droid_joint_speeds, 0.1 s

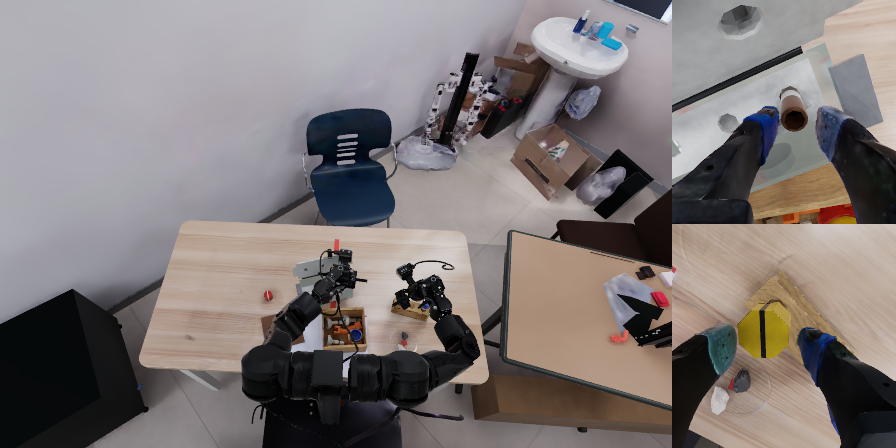R joints 37 51 -47 71 62 21 -61, 330 -228 110, 20 25 -95, 54 -84 -11, 40. L joints -48 5 50 50 -34 33 66, 389 -18 107, 34 -6 -94, -13 -99 1, 24. Camera -161 -4 1321, 54 1 -84, 4 -100 1

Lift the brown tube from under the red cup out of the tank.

[0.02, 0.33, 0.07, 0.48, 0.29, -0.14, -0.29, 0.56, 0.03, -0.01, 0.01, 0.02, 0.01, 0.01, -0.02, 0.67]
